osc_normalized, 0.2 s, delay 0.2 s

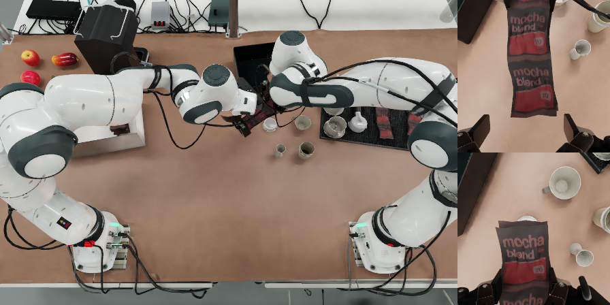R 430 -135 196, -2 4 -100, -80 -60 -1, 57. L 343 -3 216, 12 -18 -98, -82 -57 0, 90. Camera -191 18 1187, 40 1 -92, 0 -100 -1

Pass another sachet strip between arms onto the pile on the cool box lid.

[-0.020, 0.032, -0.001, 0.004, 0.001, -0.008, 0.62, 0.010, -0.017, -0.024, 0.000, 0.000, 0.000, -1.00]
